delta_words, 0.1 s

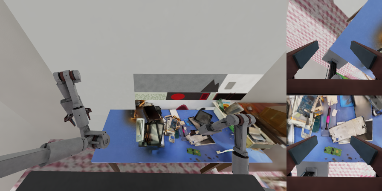R 394 640 337, -2 96 28, 100 2 1, 78. L -395 515 356, -2 100 -7, 80 6 60, 78. Base. Camera 760, 0 63 78, 100 -1 0

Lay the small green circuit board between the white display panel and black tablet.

R left 3 near 1 ccw 2 close 22 L tipaway 0 B500500500
